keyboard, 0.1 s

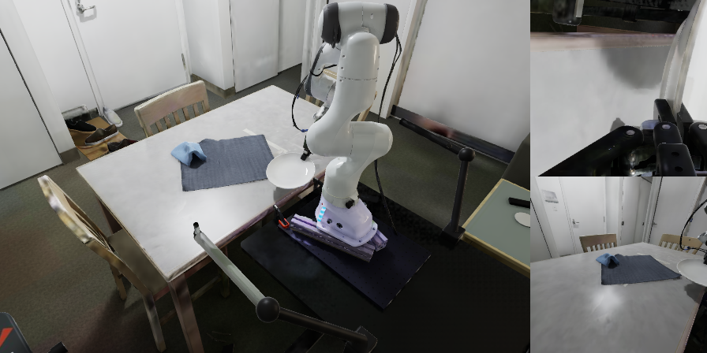R 165 878 1149, -49 67 -56, -44 -74 -50, 6. Camera 978, 0 65 76, 100 0 0

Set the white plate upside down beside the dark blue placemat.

> x6
